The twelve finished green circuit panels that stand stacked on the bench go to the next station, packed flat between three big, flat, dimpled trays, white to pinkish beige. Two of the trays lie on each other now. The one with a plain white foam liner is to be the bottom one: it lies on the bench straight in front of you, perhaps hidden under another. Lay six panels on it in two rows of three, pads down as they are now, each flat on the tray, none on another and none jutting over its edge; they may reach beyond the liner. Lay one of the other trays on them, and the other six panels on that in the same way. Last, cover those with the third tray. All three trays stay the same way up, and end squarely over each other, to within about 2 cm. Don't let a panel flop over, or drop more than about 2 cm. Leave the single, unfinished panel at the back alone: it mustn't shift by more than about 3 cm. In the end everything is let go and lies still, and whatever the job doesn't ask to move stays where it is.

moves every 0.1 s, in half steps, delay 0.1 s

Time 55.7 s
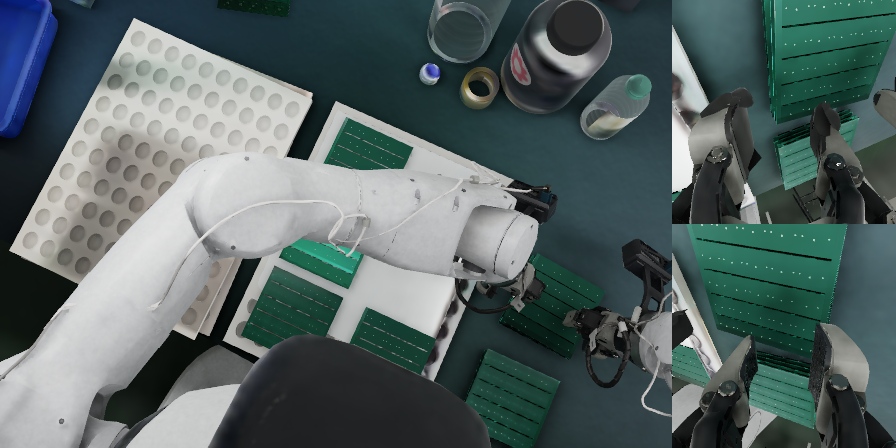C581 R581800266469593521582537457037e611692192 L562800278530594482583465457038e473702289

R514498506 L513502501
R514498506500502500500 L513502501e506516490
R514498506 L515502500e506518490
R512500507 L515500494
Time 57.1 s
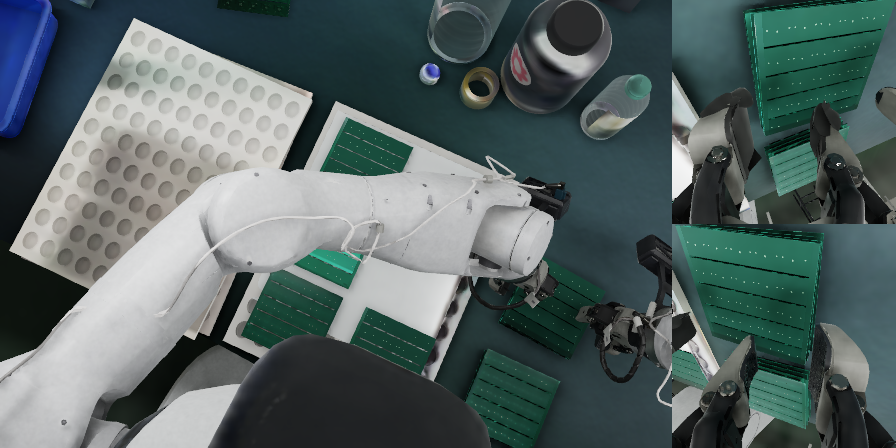C581 R585800267469593521582538456037e610692193 L565800279530594482583465456038e475705286

hold
R499510502 L502512499500504500500
R499522502 L504522499
R499528502 L502530499500502500500
R500530500500502500500 L502532499
R500522500 L500524500
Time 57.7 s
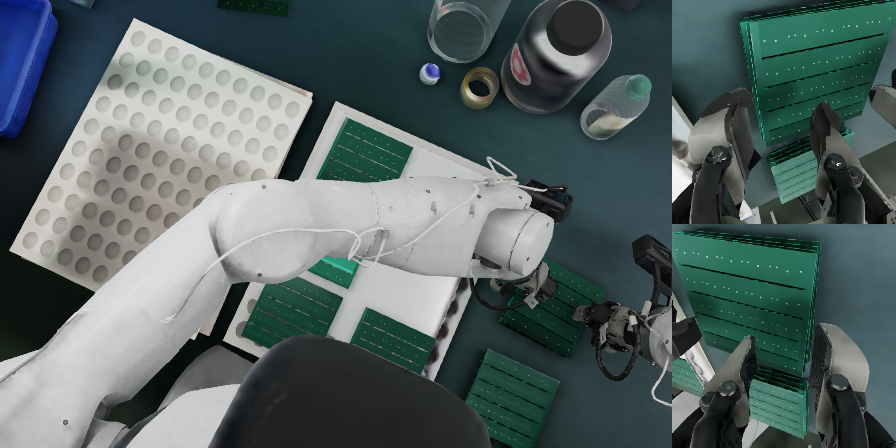C581 R585805268469593522582538456037e610693195 L566805278530593481581464454038e477708283

R500512500 L500514500
R495504504 L504506499
R490502507 L509502495
R486500508 L510500493e504516486
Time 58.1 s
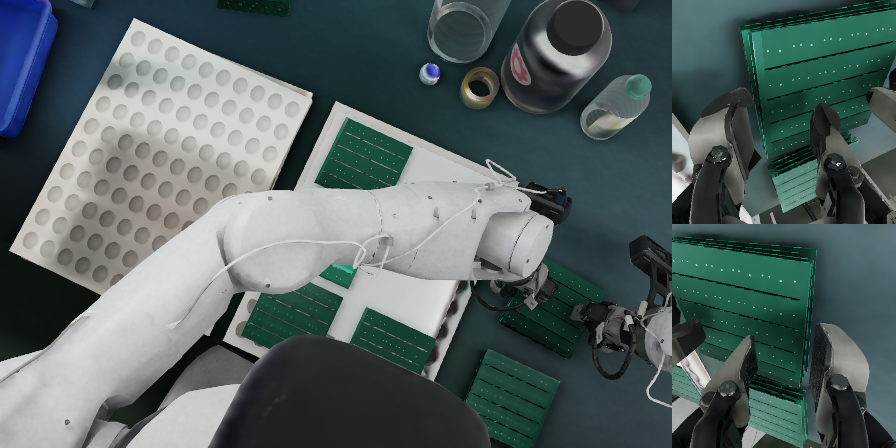C581 R584807268469593522581538456037e610694197 L567806278530593481581464454038e478710281

R485498506 L509500495e503516489
R490496503 L507498494
R492494502 L505496496
R490484503 L505486495
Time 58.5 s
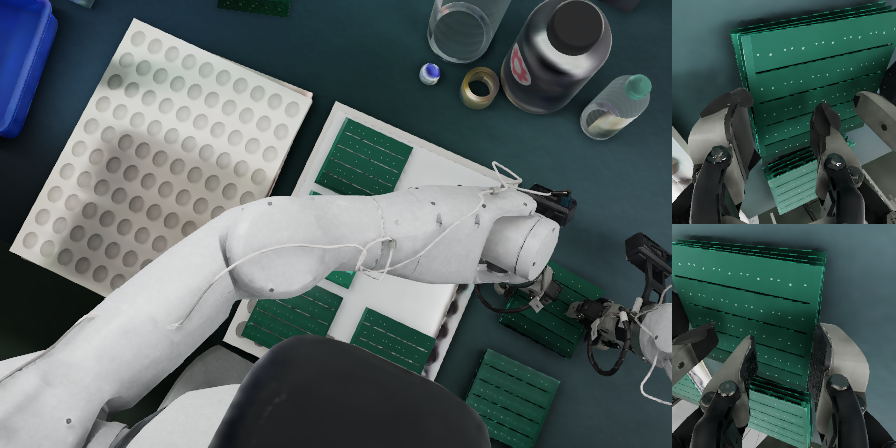C581 R583807269470593521582537455037e610694197 L568807278530594481582465454038e479711280

R488474503 L507476494
R491480505 L507478496
R491490505 L507488496
R490496503 L507494494
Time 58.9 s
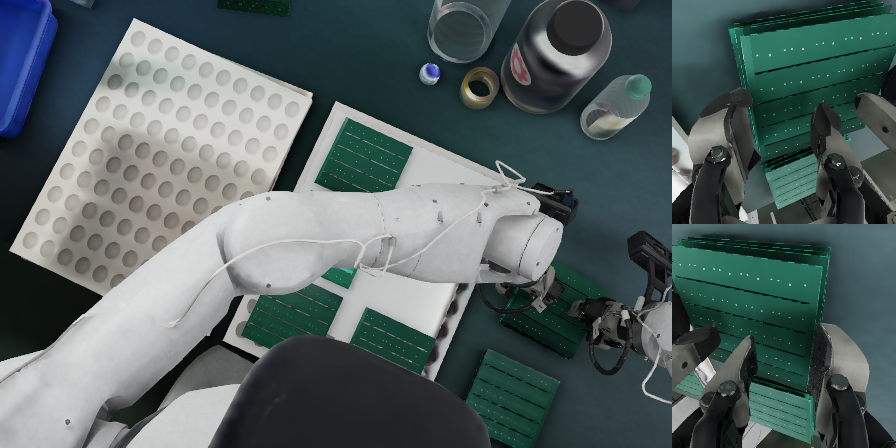C581 R583804269470593521582536455037e610693197 L568804277529594481582465454039e478710281

R490496503 L507494494
R490496503 L507494494
R490496503 L507494494
R490496503 L507494494
R490496503 L507494494
R482496503 L497494497
R473496506 L489494497
R457496510 L473496501
R446496513501496502500 L461496503
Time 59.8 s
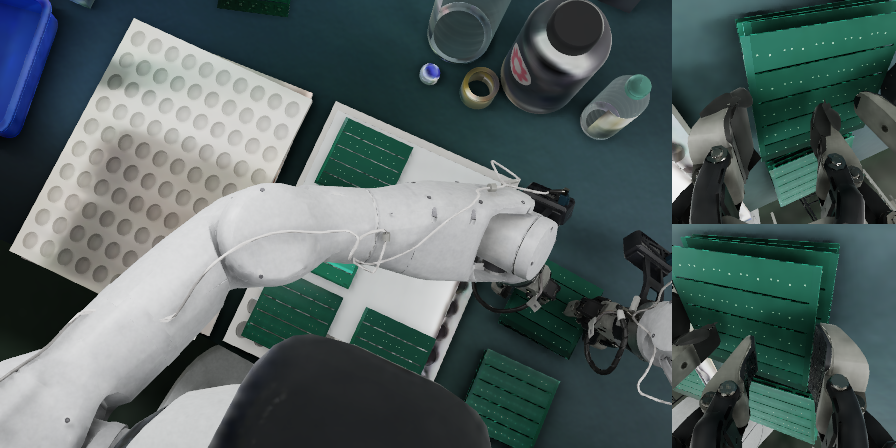C581 R581804269470593521581536455037e610693197 L566804278529594481582465454039e476709283

R434496515501494502500 L449496504499498498500
R427498515501494504500 L443496504
R425498513501494504500 L439496505498498499500
R425498515501494502500 L441494504498496499500e436502537
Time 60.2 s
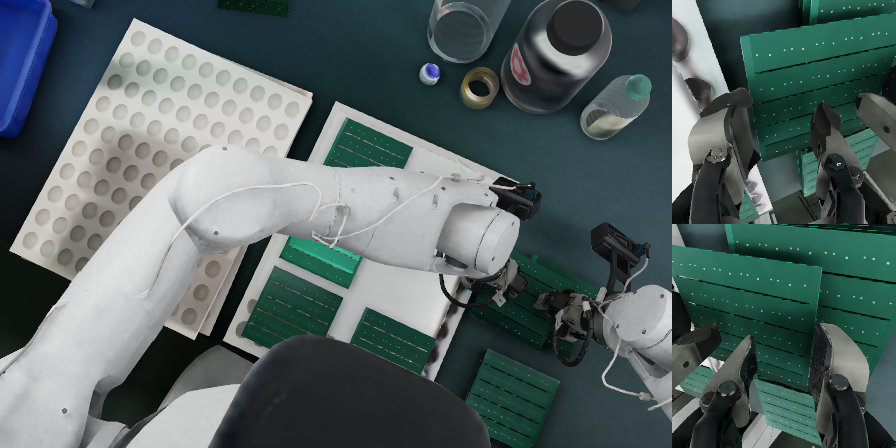C581 R568804272469593520582537457037e609694203 L553805280530594482582465455039e464708293

R425498515501494502500 L440494507e437502533
R425498513501494502500 L441496504498498499500
R425498513501494502500 L441498504498498499500
R425498515501494504500 L439496505499496498500
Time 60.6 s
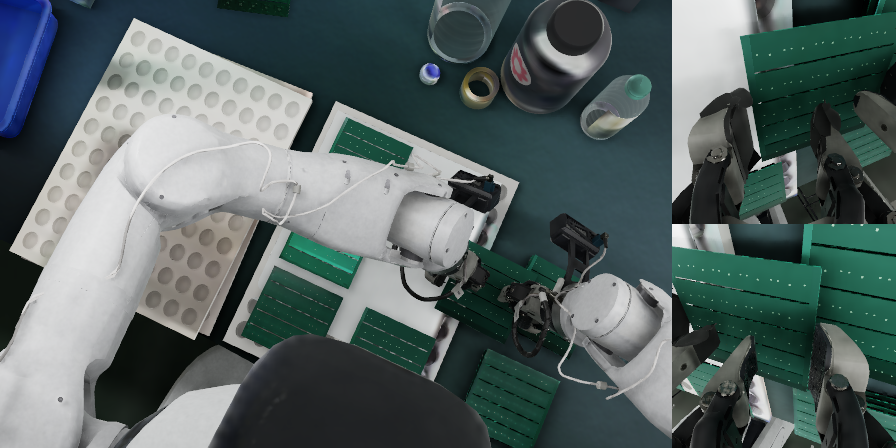C581 R557805274470593520583536458037e607695209 L541805282530594483584465457039e452708299

R425496513503494503500 L439496505
R425498513501494502500 L439498505498498501500
R427498513501494502500 L441500506
R427500515503494503500e482524532 L442500508499498498500
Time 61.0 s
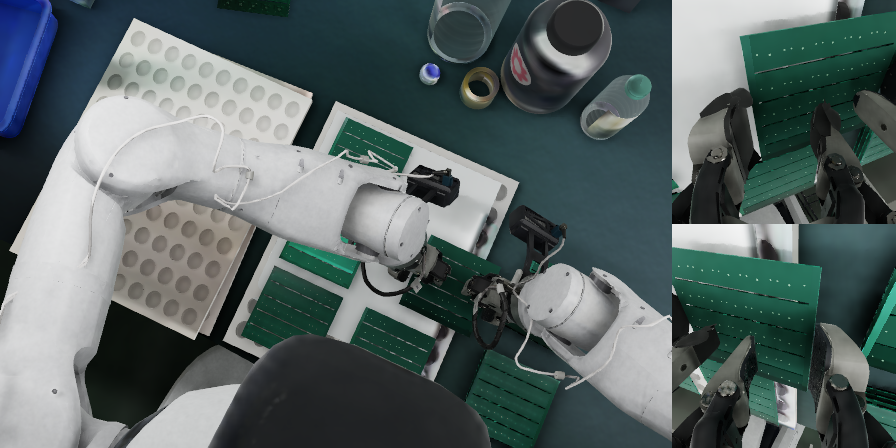C581 R542805277469593519585536461037e604698216 L527805285530594484585466460039e440707303

R443506510e486526523 L457504504
R454512507 L469510501
R474510505 L489510499
R484506502 L499508496
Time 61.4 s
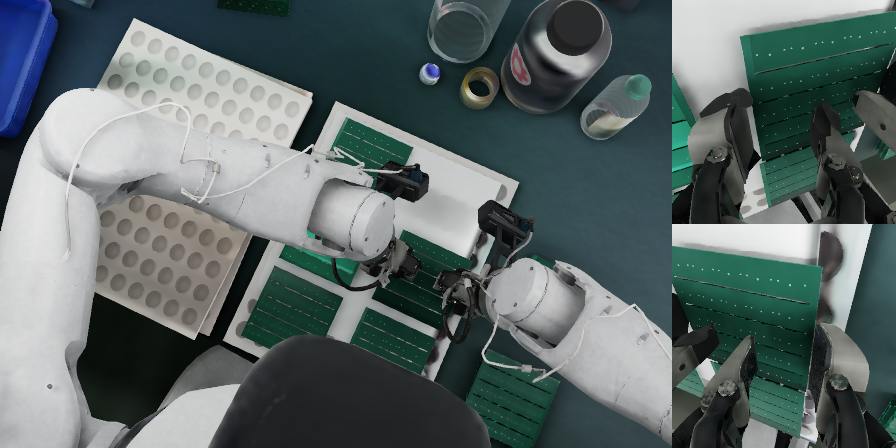C581 R535808279468593519585537462037e601701220 L519808286530594484585466460039e433706304

R496502501 L499502498
R501500498 L496500501
R507498494 L492500502
R512498492 L487498506
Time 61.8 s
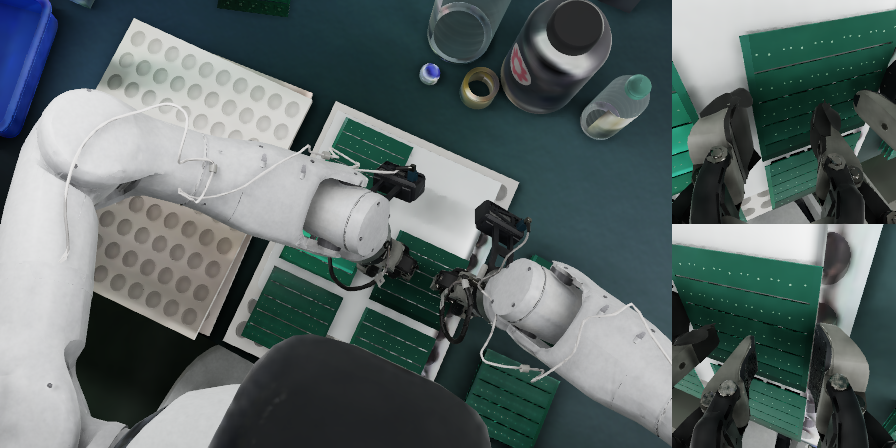C581 R535808278467592519585538463037e601702220 L519808286531593483585464460038e432706304

R511490495 L485492506
R509484495 L490484507
R506474498 L493474506
R508468498 L493468506
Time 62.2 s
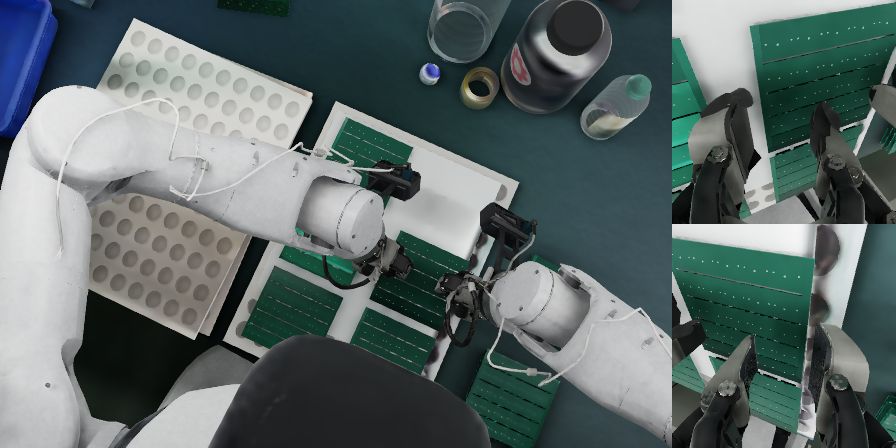C581 R536806277467592519585538463037e602700218 L517805286531594483585465460038e430705304

R504478499 L497478505
R502492501 L497492505
L497498503
L497498503
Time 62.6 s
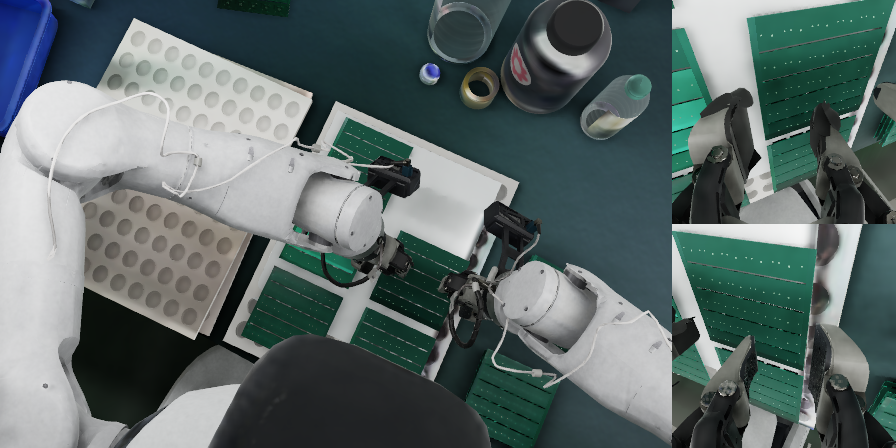C581 R537803277467592519585538463037e603699217 L516803287531593483585464460038e429703305

hold
L499500504
L499500502
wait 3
R513498496 L514500498
R527498494 L528500496
R549500490499502498500 L551498490
R563500486499504498500 L563500486500504500500
R569500487499506498500 L570498482
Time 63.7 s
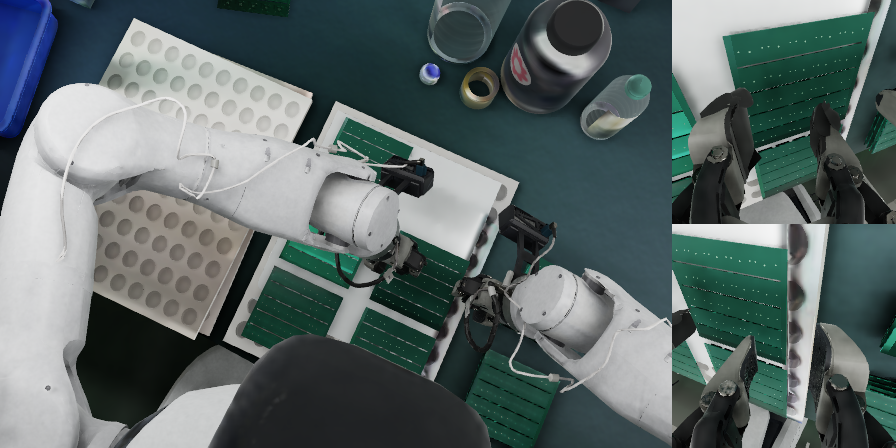C581 R543802276467592519585538463037e605697213 L523803287531594484585465460038e435704304

R570500489 L568498485
R570500489500506500500 L568500485499504498500
R571500488500506500500 L568500485
R571500486499506498500 L571500486500504500500
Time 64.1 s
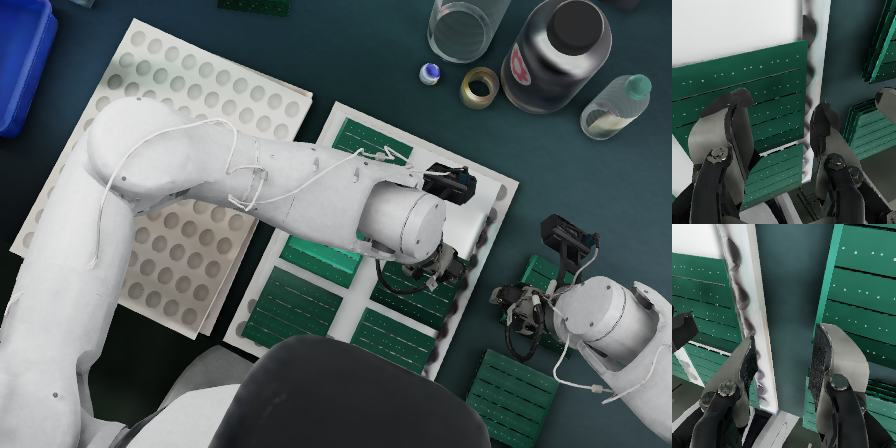C581 R558802272467592520583538460037e608695204 L538802284531594483583465458038e449706300

R571500486 L570500484
R569500487500504500500 L571498486500504500500
R567500487 L565500486
R545500491 L541500492
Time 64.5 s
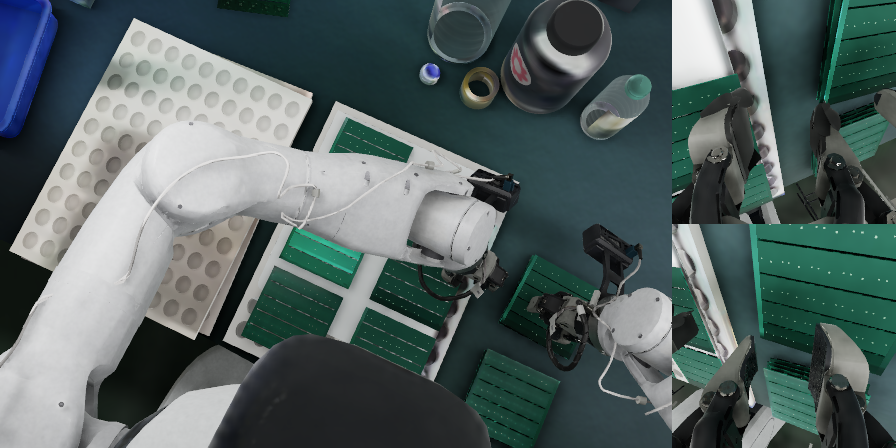C581 R570802270468592521582538458037e610694199 L550802282530594482583465456038e460707296

R538500493499504498500 L533502493
R538500493 L535502492500502500500
R540502493 L538500487
R531502493500504500500e501506483 L529502492500504500500
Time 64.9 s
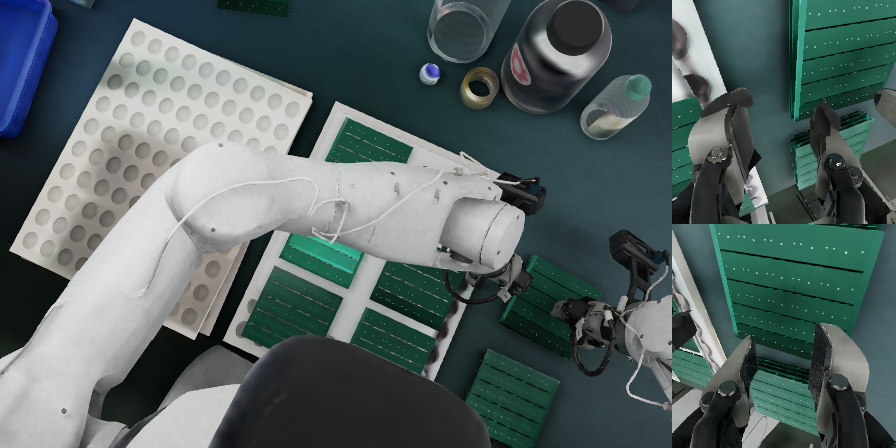C581 R577802269468592521582538457037e610693195 L558801280530594482582465455038e467707291

R526502495e502508485 L523502493
R520502496 L517502495
R516500498 L515502494
R515500496 L514504492
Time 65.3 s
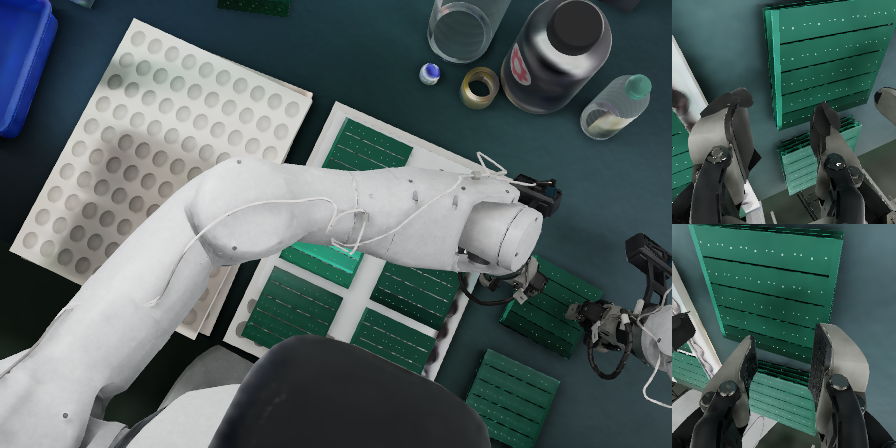C581 R582802268468592521581538456037e611694193 L562801280530594482582465455038e472708288

R516500498 L514504492
R516502498 L512502492
R516502498 L511502495
R512502497 L507502494
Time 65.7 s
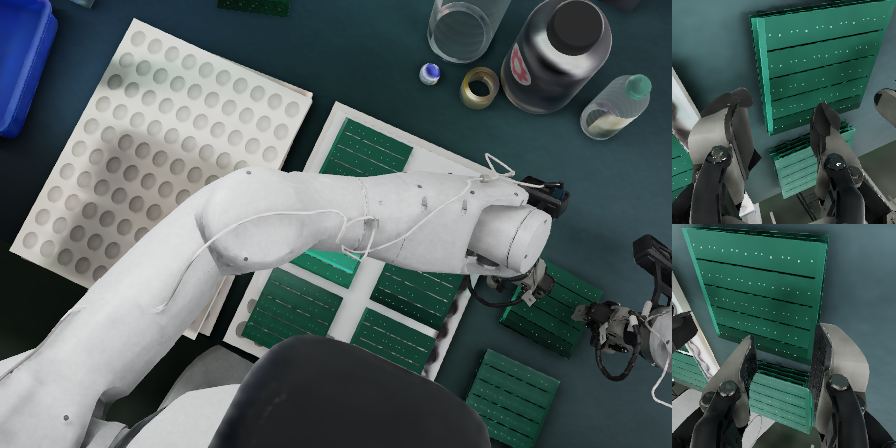C581 R584802267468592522581538456037e611694192 L565801279530594482582465455038e474708286

R506502498 L503502495
L501502496
L501502496
L501502496
L500502494
L501502496
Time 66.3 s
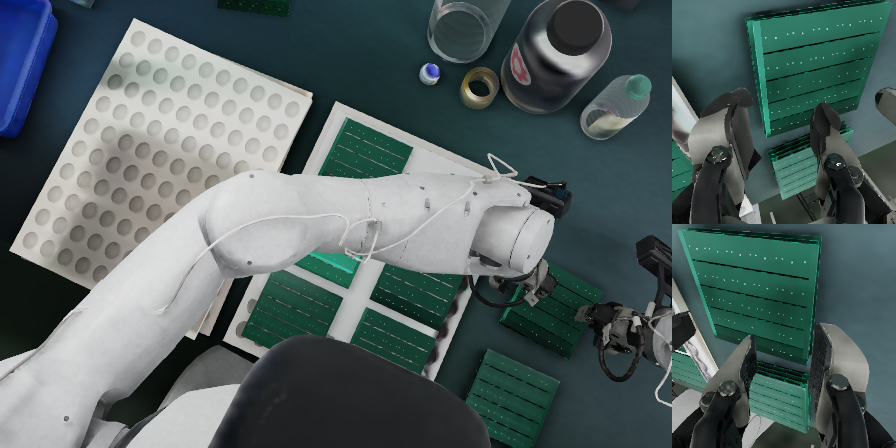C581 R585802267469592522581538456037e611694192 L565802279530594482582465454038e475708285

hold
hold
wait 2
R498510501 L501512498
R498522501 L501522498
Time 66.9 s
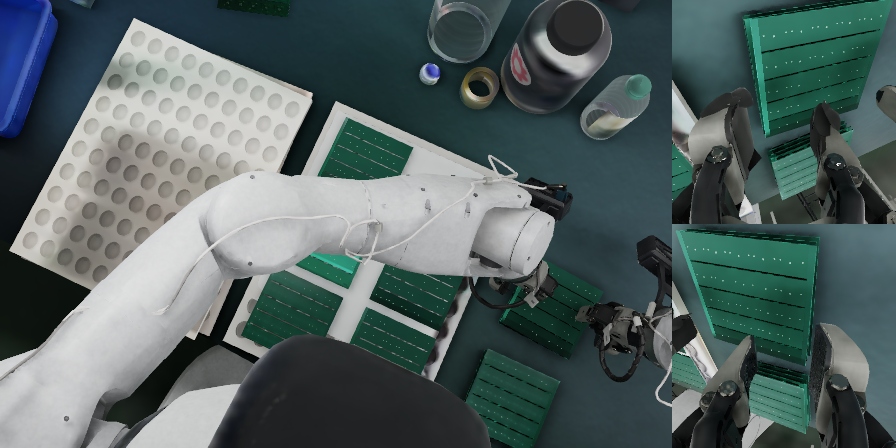C581 R585802267469592522581538456037e610695193 L566802279530594482582465454038e475709284

R496530501500498500500 L500530494
R496530501 L501530496
R496522499 L501522496
R496514499 L501514498
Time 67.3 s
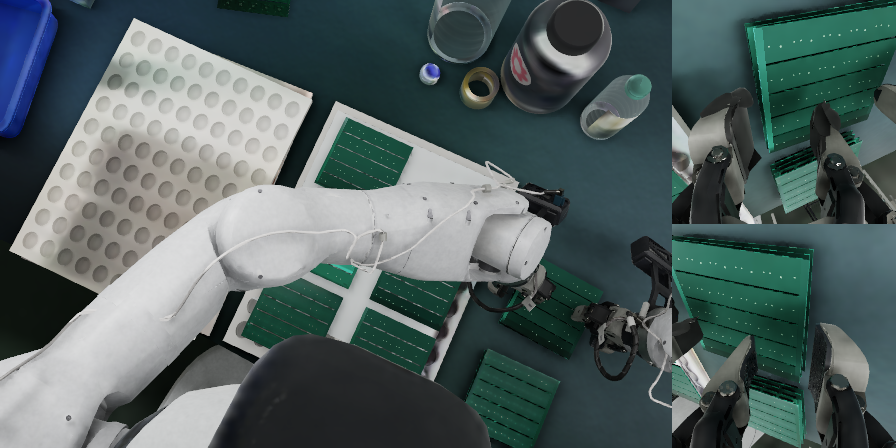C581 R585807267469592522582538456037e610696195 L566807278530594481582465454038e476712282

R491506505 L505506496
R487502506 L511502495
R486500508 L513498494
R484498509 L511498495e503512489
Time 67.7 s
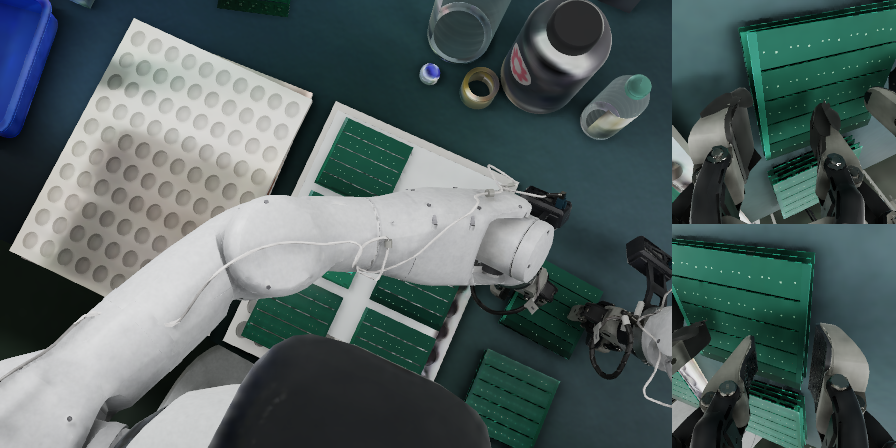C581 R584809268469593521582538456037e610697196 L568808277530594481582465454038e478713279

R487494506 L505496496e499512496
R492494502 L504494493
R491484505 L505484495
R491474505 L507474494
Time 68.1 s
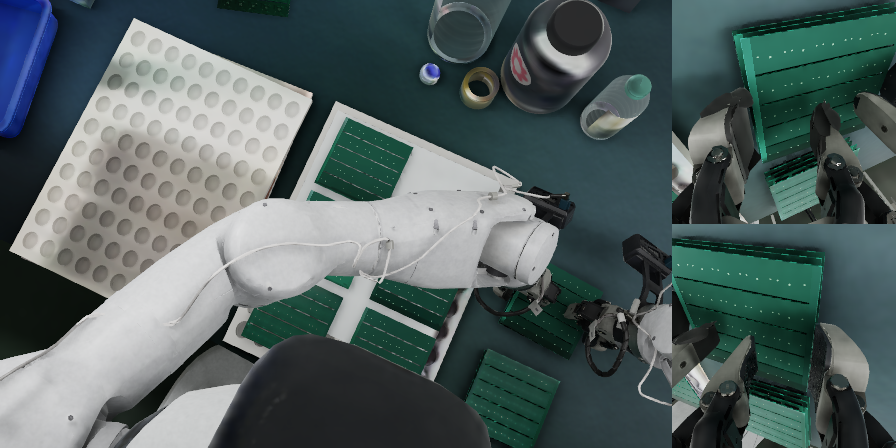C581 R583808268469593521582537455037e610696197 L568808277529594482582466454038e478714279

R491478507 L507478496
R491488507 L507488496
R491494505 L507494494
R491494505 L507494494
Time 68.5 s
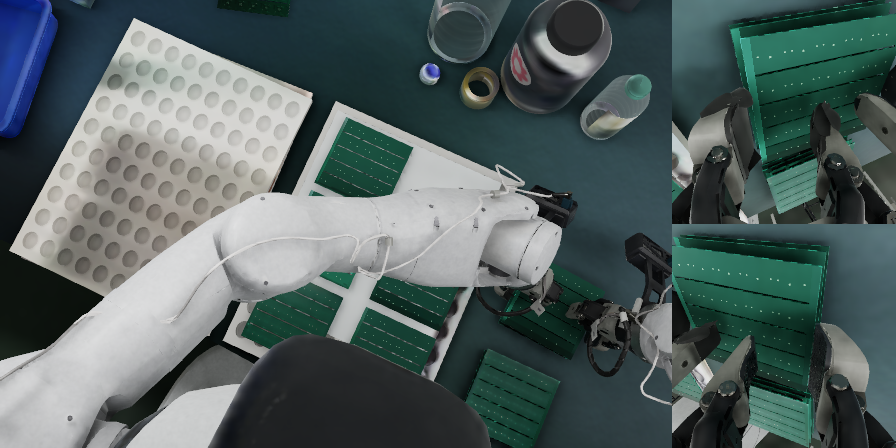C581 R583806268470593521582537455037e610695196 L568806277529594482582466454039e477713280

R491496505 L507494494
R493496504 L506494492
R493496504 L506494492
R493496504 L506494492
R485496513 L498494501
R477496521 L490494509
R466494535501496502500 L479492523
R460494541 L473490529497498497500
R454494549502494499500 L465490539
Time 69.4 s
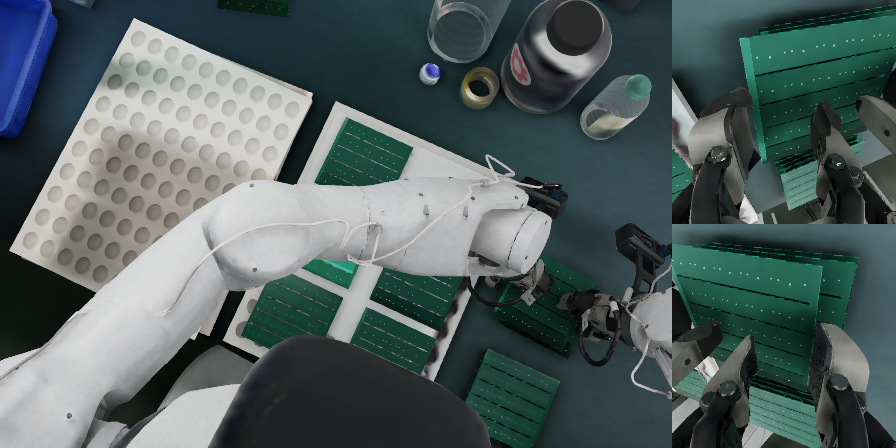C581 R578805274469593521582537456037e609696201 L563806282529594482583466455039e473712285

R450496552 L462490542499498498500
R447496555 L461490544
R447496555501496502500 L460490543499498498500
R447496555501494502500 L458492543e452500530
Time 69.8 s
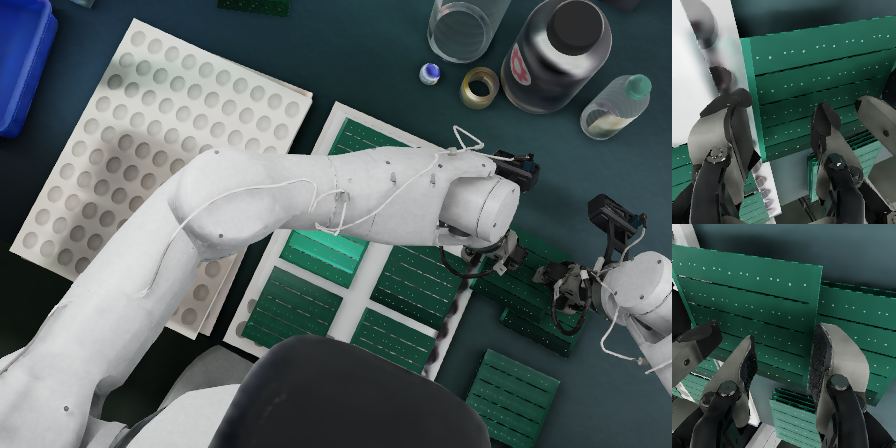C581 R569804284469593520583537458037e606697211 L554805292529594483584466457039e464710292

R447498555 L459494545499498496500e453500526
R449500554500496500500 L460496543497496497500
R449500554 L460496543
R447498555501496502500 L458494543499498498500
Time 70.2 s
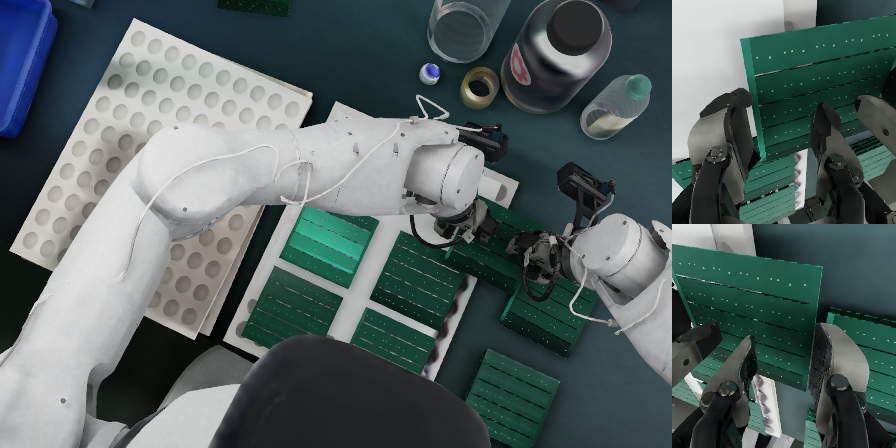C581 R560804294469593519584536460037e601699222 L544805302530594483584466458039e455710297

R447498555 L458494543
R449500554502496501500 L460496543498498499500
R450500552 L462498542
R466500533 L478498525
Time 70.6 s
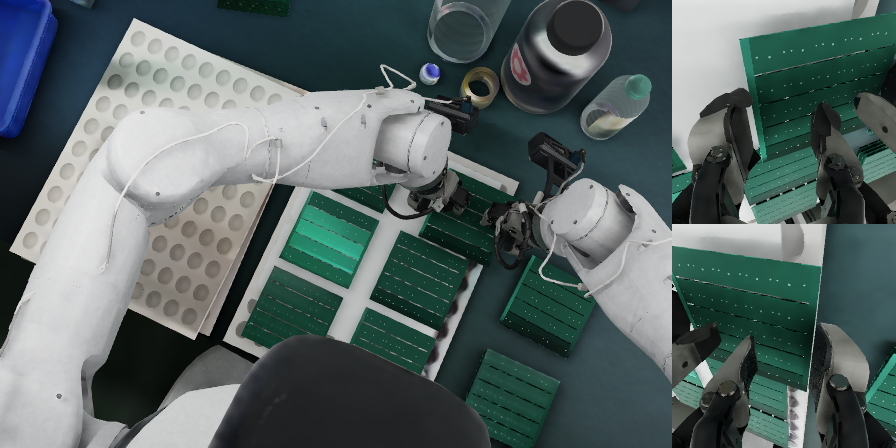C581 R552805303468593519585537462037e595701229 L536805310531594483585465460039e450708300

R477508521501498502500 L489506513500498500500
R480518518 L492514509
R483516513 L495516505
R487510506 L499512498
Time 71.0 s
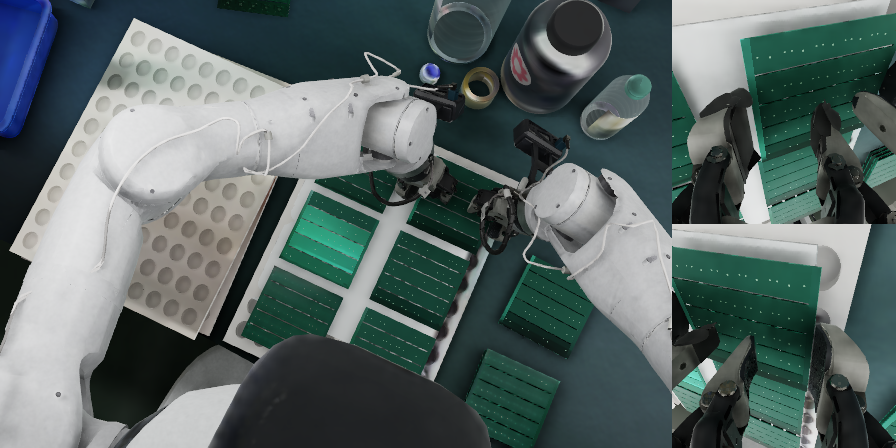C581 R548807307468593519585537462037e591703234 L533807314530594484585466461039e448709300

R496506501 L499506498
R502504499 L494502500
R510500497 L490500503
R515500496 L489500505
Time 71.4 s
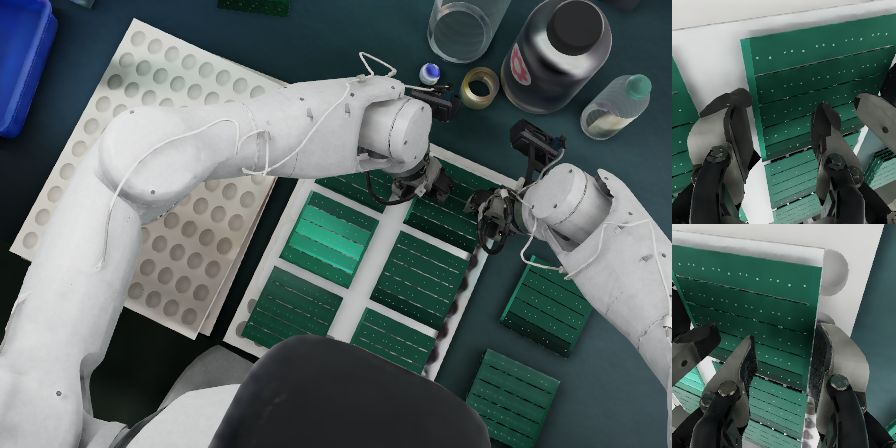C581 R547808307466592519585538463037e591704234 L532808314531594483585465460039e447709300

R515494496 L488492508
R513486496 L488484510
R512476497 L490474509
R512472497 L492468509
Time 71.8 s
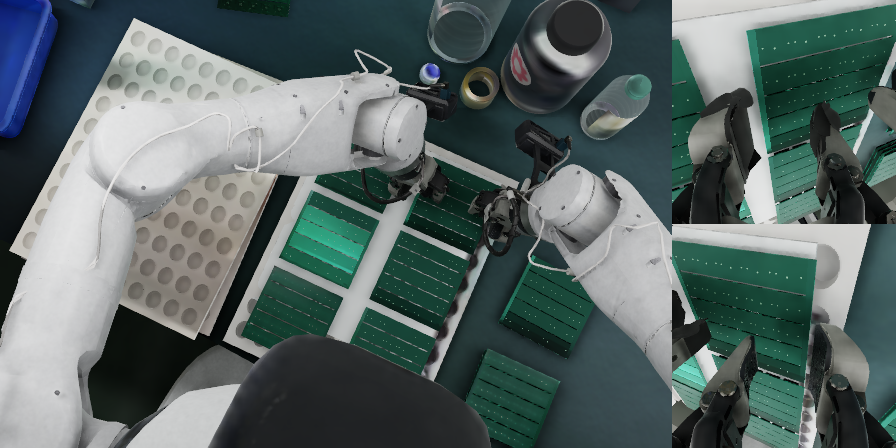C581 R549806306466592519585538463037e592703233 L530806315531594483585465460038e445708301

R508482500 L496478507
R506494500 L498490507
R506500498 L497498505
R506500498 L497498505
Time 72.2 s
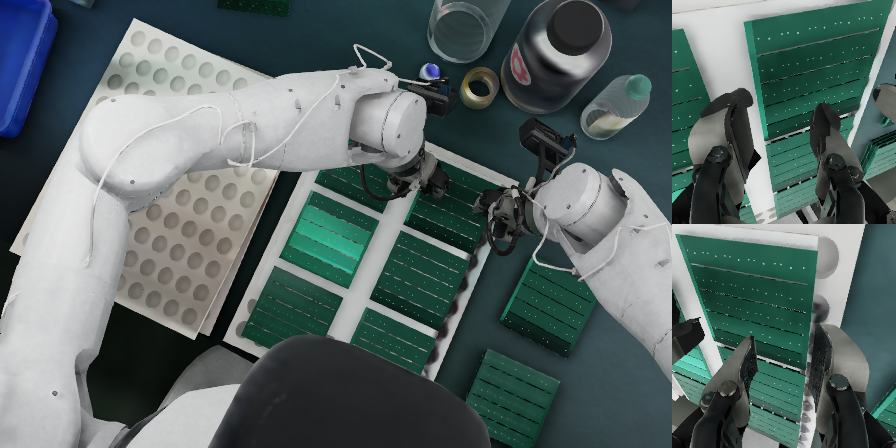C581 R549803306466592519585538463037e593701232 L530803315531594483585465460038e444706302

R506502500 L497500505e492506500
R504502501 Le492506500
R504502501
hold
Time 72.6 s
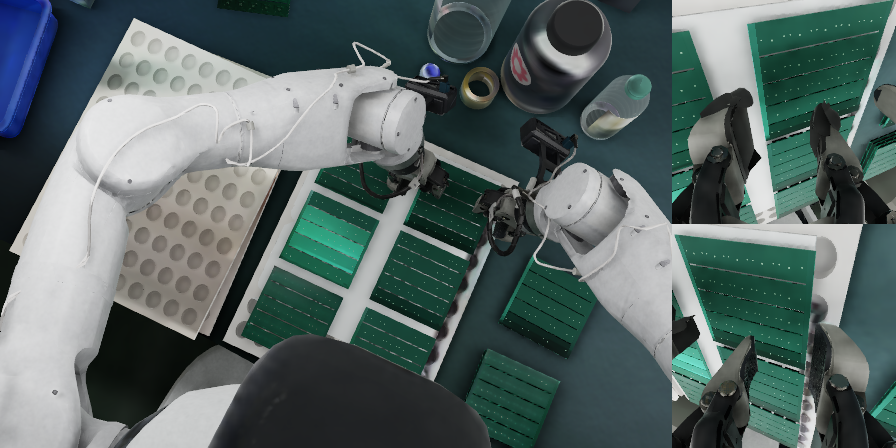C581 R550802306467592519585538463037e593701232 L530803315531594483585465461038e443707302

hold
hold
hold
hold
hold
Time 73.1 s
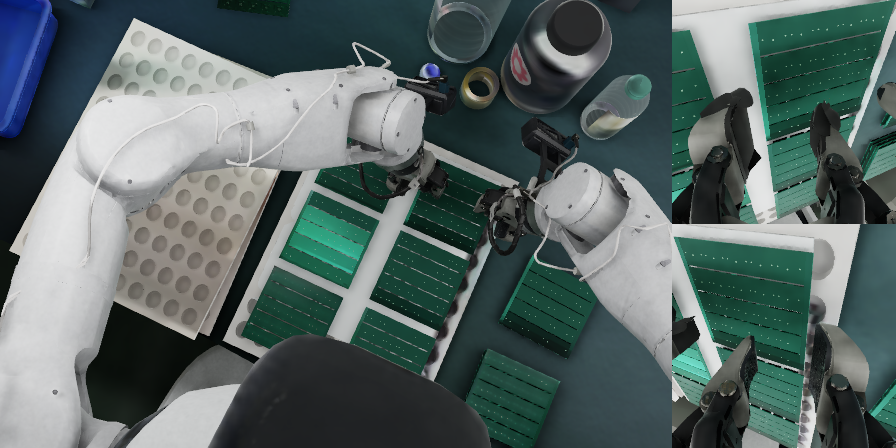C581 R550803306467592519585538463037e593701232 L529803316531594483585465461038e443707302

R489500499 L486498502
R477498500 L472498504
R454496501 L452496507
R440494502 L438494509501500498500
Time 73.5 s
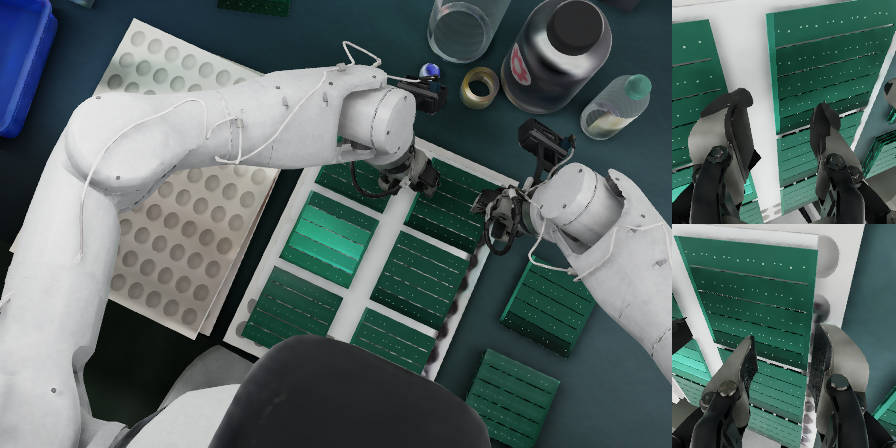C581 R547803306468593519585537462037e592701233 L524803316531594483585465461038e437706303

R434494502 L432496511
R437494504 L432496509
R437494504501498504506 L434494508499502498506
R438494501501498504506 L432494509499502498506
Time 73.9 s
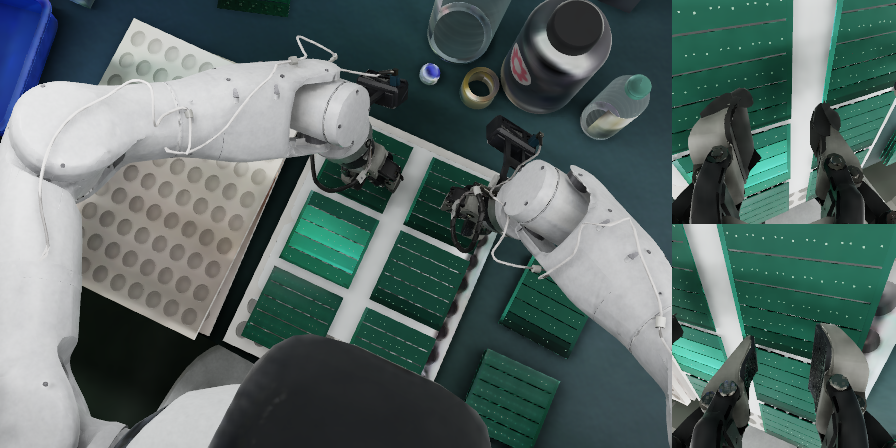C581 R537802307467593519584538462038e590701235 L511802318532593483585464461039e426704304

R438496501501498502511 L432494509499500498511
R436494502501498502508 L433494507499500498508
R436494502501498504512 L432496509500500500511
R438494501501498504508 L432496509500500500508
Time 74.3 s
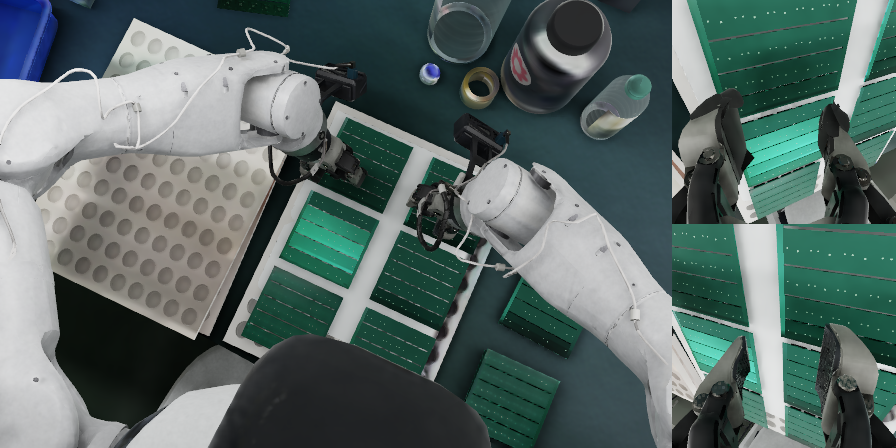C581 R524801308466592519584539462052e586703239 L496801320533593483584463461053e412700303

R438496501501500502512 L434494508499502498511
R436494502502500501508 L433494507499502498508
R436494502501498502511 L432496509500500500511
R436494502501498502508 L432496509500500500508
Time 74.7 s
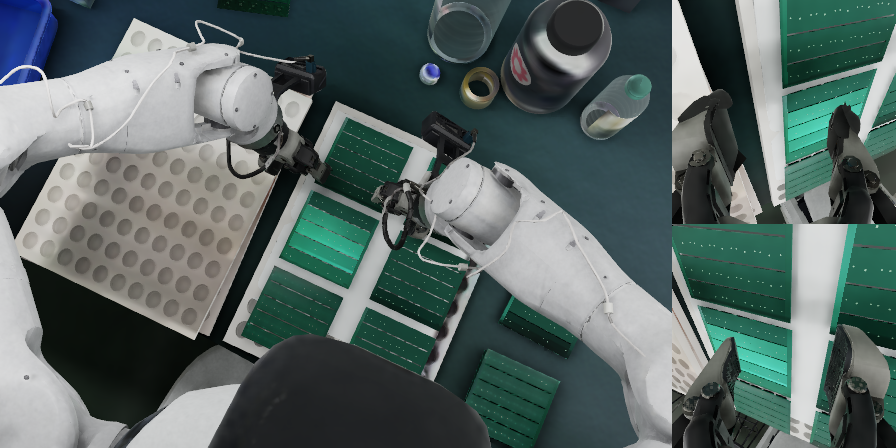C581 R514801308466592520584539462064e582705242 L483801322534593482584462461065e403698301

R439494505501500502512 L434494508499500498511e448496477
R440494502501500502508 L434494508499500498508e449496475
R440494502501500502511 L433496507499500498512
R438494503501498502508 L433496507499500498508
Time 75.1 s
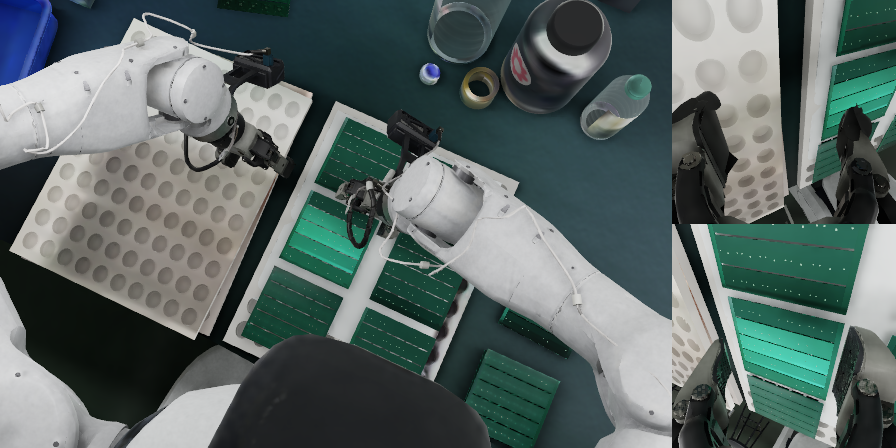C581 R502800308465592520583540462077e576707245 L469800324534592482583461461078e393696297

R439494505501498502512 L431496507499500498511
R441494504503500503508 L434494510500500500508
R440494502503500503511 L434496510500500500511
R440496501501500502508 L432496511499500498508
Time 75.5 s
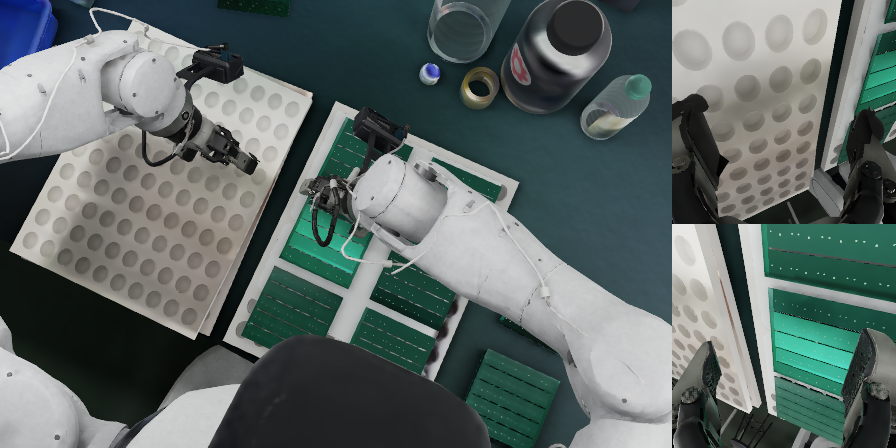C581 R491799309464591521583541463091e570709248 L455799325535592482583461461092e385694292

R438494503501500502512e456496521 L430496511500498500511
R440494502501500502508e455492519 L430496511500498500508
R445494505502500499512 L432494511499500498512
R445494505500500500508 L430496511500500500508
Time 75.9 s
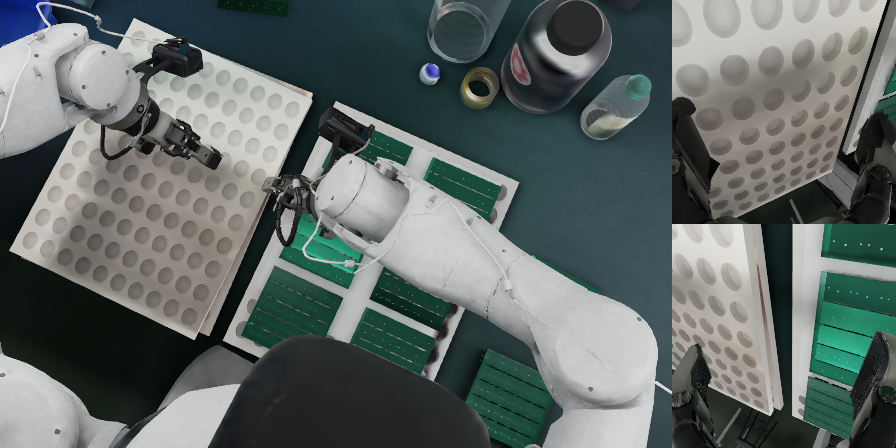C581 R478798310464591522583542462106e561710251 L440798328536591481583459461107e379693287

R440496502501500502512 L430496511500498500511
R441494504501500502508 L432496511499498498508
R440494502501500502507e451494512 L430496511500500500507
R443494504e451490512 L432498511
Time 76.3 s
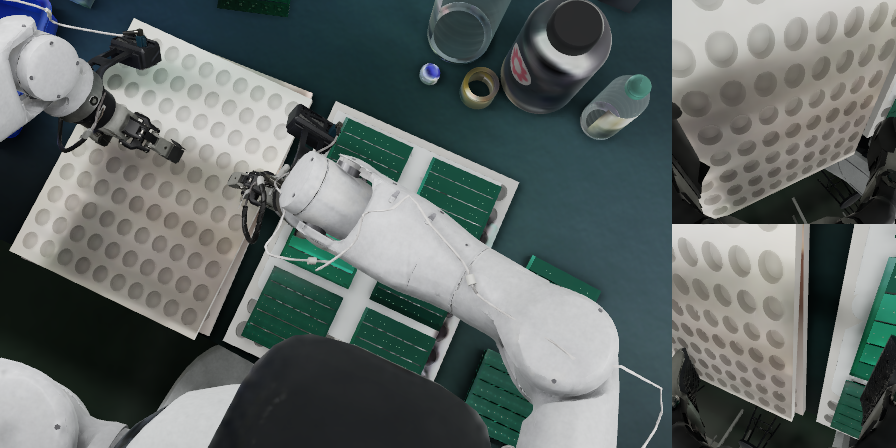C581 R468797310463590521582543462117e553711253 L427797330537591481582459461118e376692284

R468496503 L458500506
R473496506 L466500504
R473498506 L465500502
R466498499 L462500505
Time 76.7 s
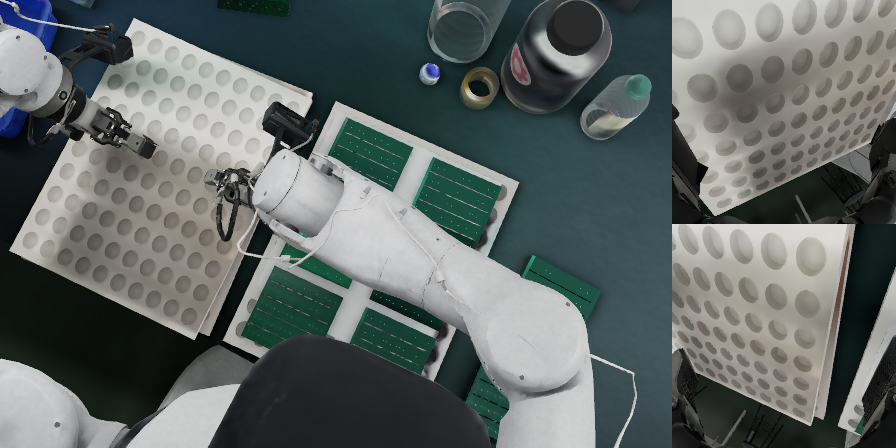C581 R459797311463590522582543462119e546711255 L417797331536591481582459461120e374691282

R473498499 L470500502499500498500
R478496502 L476500503
R482496501 L480502502
R485498500 L485500500
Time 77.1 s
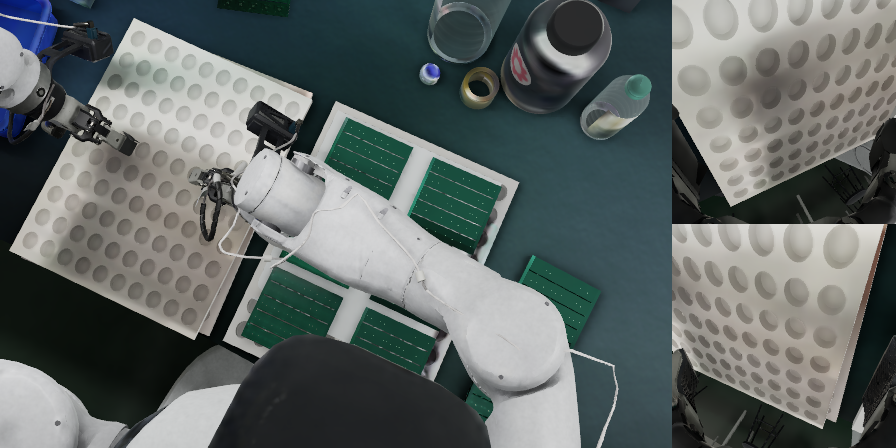C581 R455797311463590522582543463119e542711255 L412797332537591481582459461120e373691281

R487498499501500502500 L487500499
R488498501e490490503 L487500499
R485496500e488488503 L487500499
R490496503 L487500499
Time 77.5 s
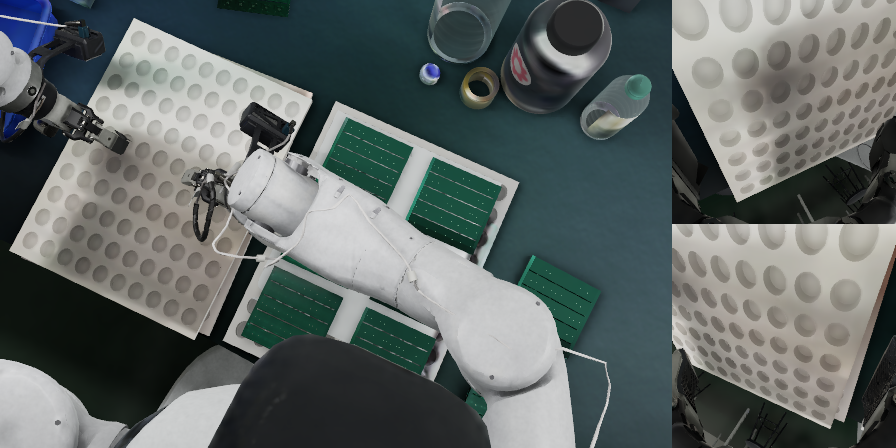C581 R453797311462590522582544462119e540711255 L410796332537591481582459461120e373691281

R495498504 L492500500
hold
hold
hold
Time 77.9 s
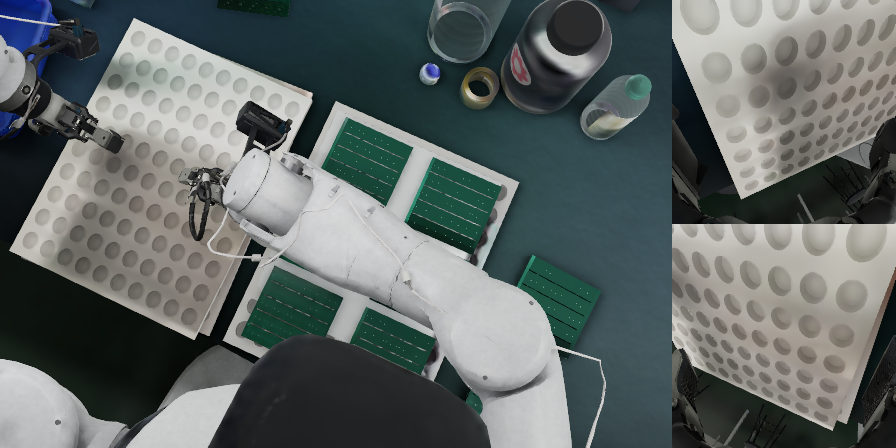C581 R452796311462590522582543462119e539710255 L408796332537591481582459461120e373692281

hold
R498510501 L502514499
R501524502 L502528499
R500536500 L504538499
R500540500 L504540499
R499530498 L502532499
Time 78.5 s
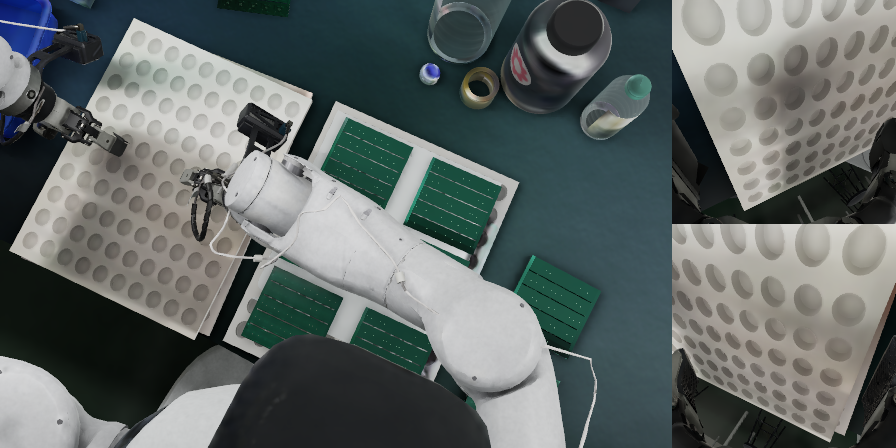C581 R452802312462590522582544463119e536712254 L409803333537591481582458461120e375694283

R502522499 L502522499
R493510504 L510510497
R483504507 L519504493
R481500505 L521500492
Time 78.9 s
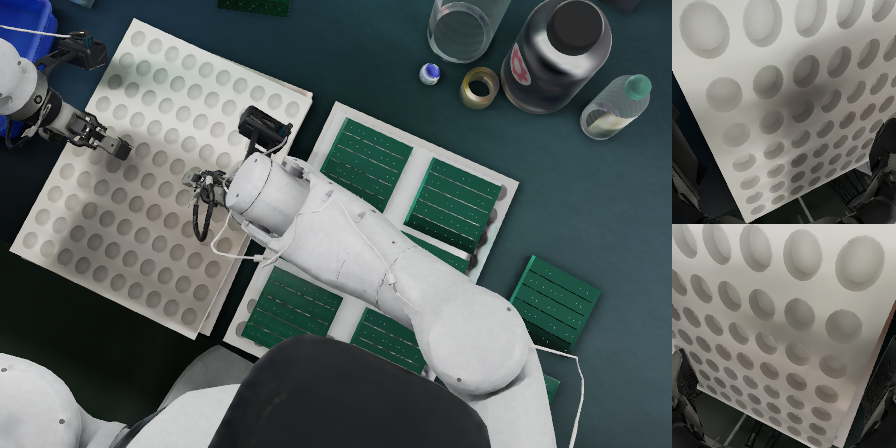C581 R451805312462590522582543462119e534714254 L409806332537591481582458461120e376695284

R485500504 L517498495
R488496503 L514494498
R490492503e501510498 L512492499
R492480500e510506499 L514480498
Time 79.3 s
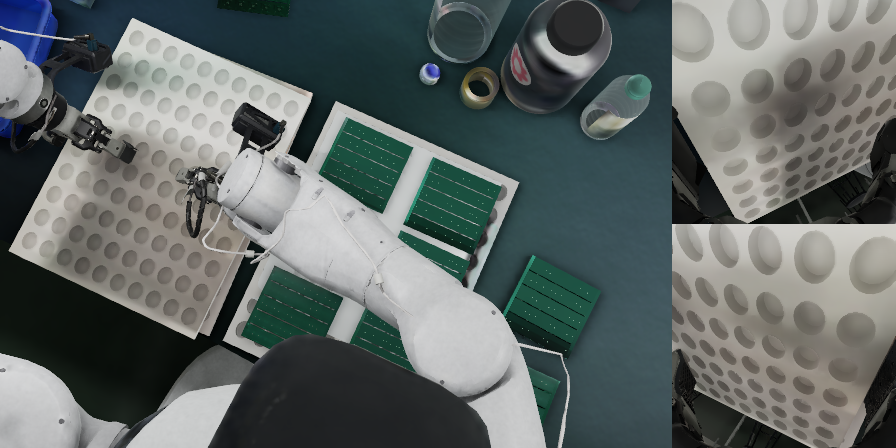C581 R450805313464591522583542463122e531714253 L410806331536591481583459462121e376694283

R489470499 L512470499
R490466501 L515466500
R492464502 L515466502
R492474500 L515478502
